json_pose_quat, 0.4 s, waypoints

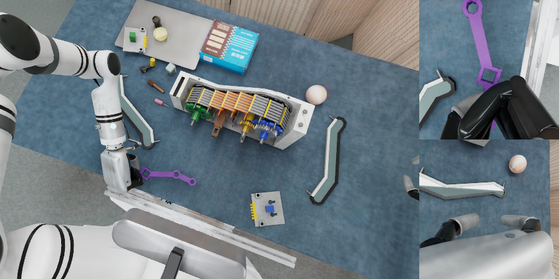R 349 -408 218, 43 40 -81, 88 -1 47, 29, tips 3 97 122, -8 124 146, -14 81 85, -30 80 74, -46 82 66. L 147 217 57, 16 -9 -98, -98 -9 -15, 8, tips 6 100 114, 27 110 140, 22 86 74, 40 82 70, 57 84 62. Camera 138 -5 751, 24 8 -97, 33 -94 1
{"right": {"position": [0.349, -0.408, 0.218], "rotation": [0.028, 0.641, 0.702, 0.308], "gripper": 0.029, "thumb": [0.003, 0.097, 0.122], "index": [-0.008, 0.124, 0.146], "middle": [-0.014, 0.081, 0.085], "ring": [-0.030, 0.080, 0.074], "little": [-0.046, 0.082, 0.066]}, "left": {"position": [0.147, 0.217, 0.057], "rotation": [0.021, -0.732, 0.675, -0.090], "gripper": 0.008, "thumb": [0.006, 0.100, 0.114], "index": [0.027, 0.110, 0.140], "middle": [0.022, 0.086, 0.074], "ring": [0.040, 0.082, 0.070], "little": [0.057, 0.084, 0.062]}}

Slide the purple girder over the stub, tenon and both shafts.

{"right": {"gripper": 0.034, "thumb": [0.003, 0.098, 0.122], "little": [-0.046, 0.082, 0.067]}, "left": {"position": [0.179, 0.188, 0.062], "rotation": [0.109, -0.720, 0.650, -0.216], "gripper": 0.000, "thumb": [0.006, 0.100, 0.115]}}
